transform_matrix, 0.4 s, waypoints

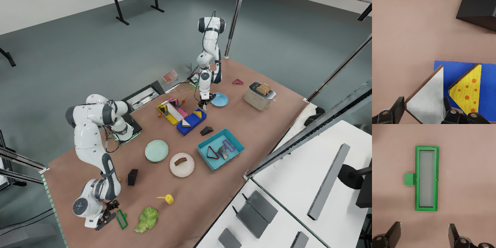R 497 -891 75, 0 0 -100, -5 -100 0, 65. L 321 177 133, 6 5 -100, 8 -100 -5, 52. Camera 871 -572 1204, -40 38 -83, 68 73 0
right matrix: 0.999 -0.051 -0.002 0.497 -0.051 -0.999 0.002 -0.891 -0.002 -0.002 -1.000 0.075; gripper: 0.065
left matrix: 0.995 0.084 0.058 0.321 0.081 -0.995 0.051 0.177 0.062 -0.046 -0.997 0.133; gripper: 0.052

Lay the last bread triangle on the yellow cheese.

right matrix: 0.999 -0.052 -0.003 0.497 -0.052 -0.999 0.002 -0.891 -0.004 -0.002 -1.000 0.075
left matrix: 1.000 0.000 -0.002 0.327 0.000 -1.000 -0.006 0.112 -0.002 0.006 -1.000 0.126; gripper: 0.051
